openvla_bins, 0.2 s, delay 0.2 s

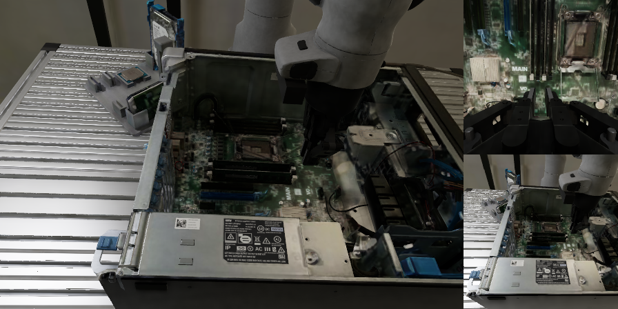R 130 -4 532, -8 68 73, -2 -73 68, 14. Camera 465, 8 -68 -72

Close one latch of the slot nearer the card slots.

127 130 130 128 128 128 43
